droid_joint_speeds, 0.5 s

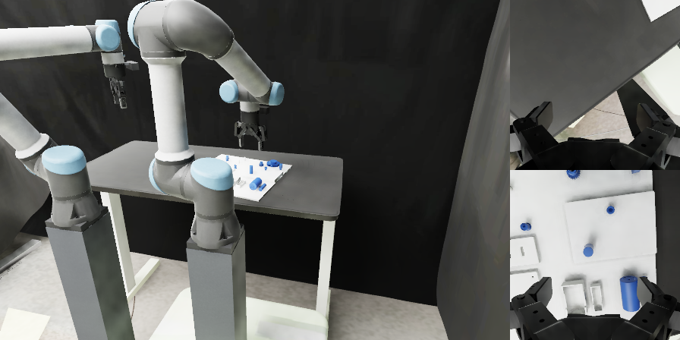R joints -196 -90 123 -123 -90 2, 454 -243 147, 2 -1 -100, -31 -95 0, 85. L joints -204 -118 115 -88 -89 18, 330 253 326, 2 1 -100, -67 -74 -3, 85. Camera -807 -576 585, 90 22 -38, 24 -97 -1

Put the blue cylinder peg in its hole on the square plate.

[0.01, 0.12, 0.01, -0.11, 0.00, -0.08, 0.00, 0.00, 0.00, 0.00, 0.00, 0.00, 0.00, 0.00]
